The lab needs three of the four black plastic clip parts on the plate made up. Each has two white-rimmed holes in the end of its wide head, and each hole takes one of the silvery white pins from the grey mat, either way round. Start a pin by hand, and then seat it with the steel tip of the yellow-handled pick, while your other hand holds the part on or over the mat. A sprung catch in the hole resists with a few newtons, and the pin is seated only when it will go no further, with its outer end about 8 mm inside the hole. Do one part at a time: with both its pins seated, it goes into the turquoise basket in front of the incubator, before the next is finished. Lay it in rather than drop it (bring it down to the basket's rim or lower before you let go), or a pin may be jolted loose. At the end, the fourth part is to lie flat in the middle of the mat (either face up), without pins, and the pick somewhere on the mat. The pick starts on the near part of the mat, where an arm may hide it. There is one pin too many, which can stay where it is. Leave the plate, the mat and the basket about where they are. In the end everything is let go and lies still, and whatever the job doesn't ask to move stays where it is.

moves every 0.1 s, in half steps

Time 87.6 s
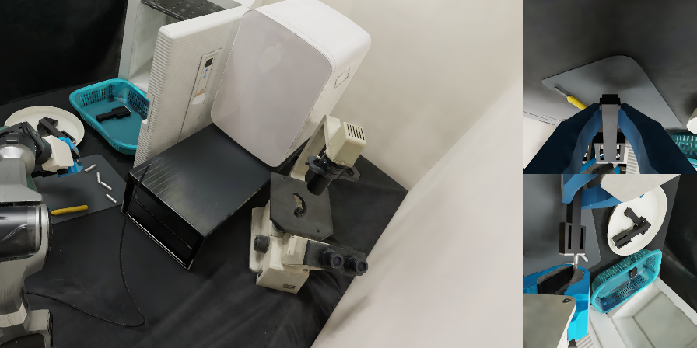C541 R446693433510577563452449571007 L421707423568573495486519597015

R480482524505496503500 L502496502
R479482518505496503500 L502498502
R481484508505496503500 L502498502
R485490505
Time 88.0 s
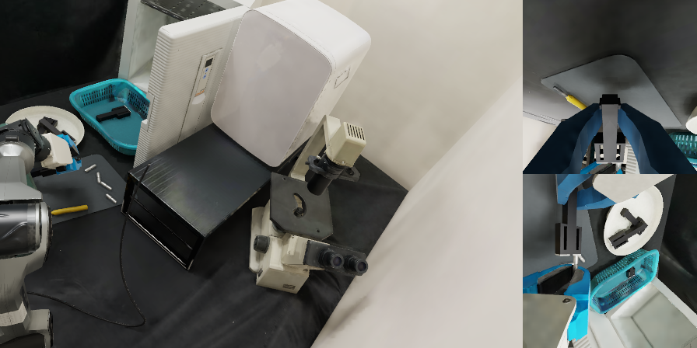C541 R445693434509577563452448571007 L421707423568573495486519597015

R485498507502496502500
R486500501
R487502494500496500500
R487500496
R487502498
R489504498500496500500
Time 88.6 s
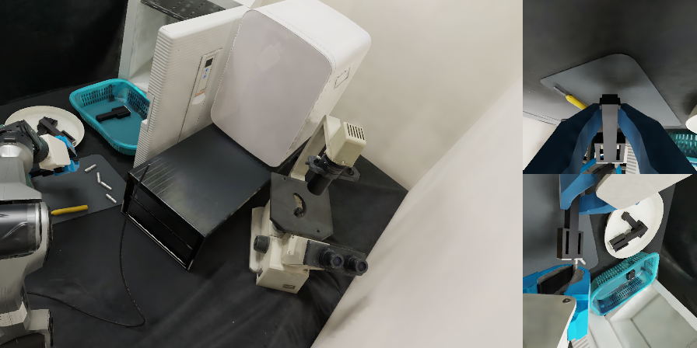C541 R443694433508578563451448570007 L421707423568573495486519597015

R487506498
R487508496500494498500
R485512497498494498500
R489508498
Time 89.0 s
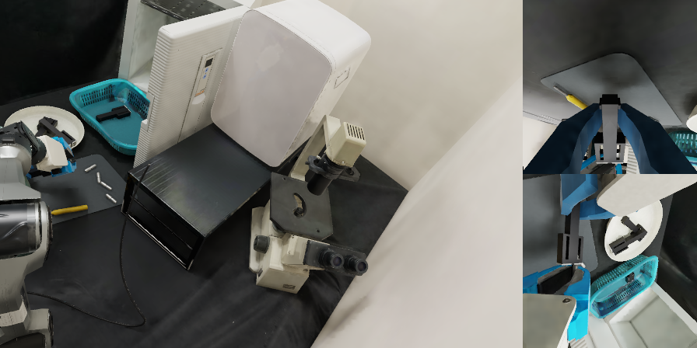C541 R442694432507578562450448570007 L421707423568573495487519597015

R494506499
R494506499
R496506501
R496506499
R496504501
R496504501
R496504501
R496504501
R496504499
R496504501
R498502500
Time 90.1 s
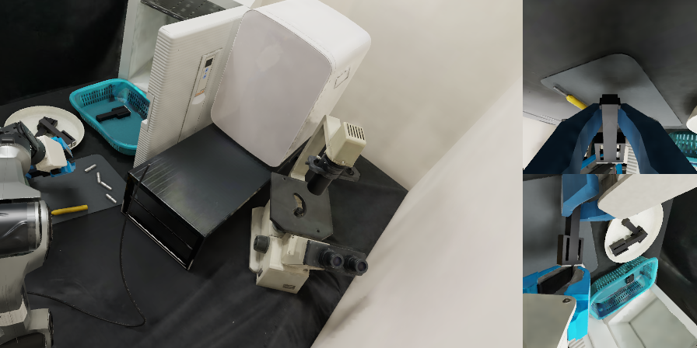C541 R441695432507578562449449570007 L421707423568573495487519597015

hold
R498502500500500500514
R498502500500500500511
R498502500500500500505
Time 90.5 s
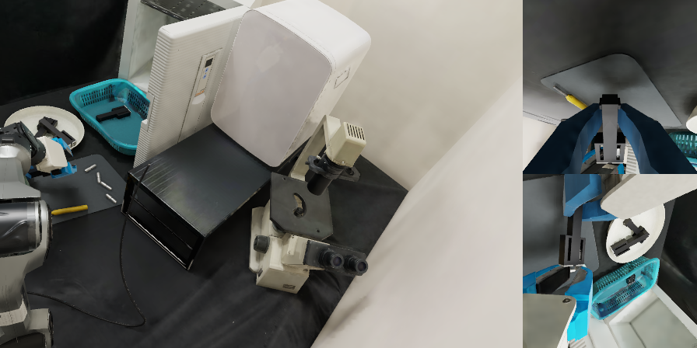C541 R442695432508578562449450570018 L421707423568573495486519597015

R494498503
R494498503
R494498501
R507480497
R521462492
